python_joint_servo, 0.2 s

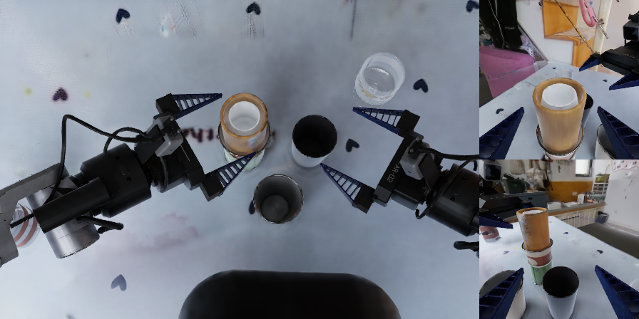R joints -30 -68 68 -88 -24 -42 -63, 383 -145 179, 49 86 -12, 87 -49 -1, 103. L joints -28 58 -58 -104 27 -14 70, 391 24 208, 50 -86 -15, -86 -50 1, 103. Camera 127 8 1145, 22 1 -98, 2 -100 0
right.servo_j([-0.531, -1.195, 1.188, -1.534, -0.418, -0.734, -1.096])
right.gripper.move(0.103)
left.servo_j([-0.490, 1.015, -1.009, -1.816, 0.471, -0.250, 1.223])
left.gripper.move(0.103)

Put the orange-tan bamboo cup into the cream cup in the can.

left.servo_j([-0.432, 1.131, -0.965, -1.926, 0.491, -0.264, 1.212])
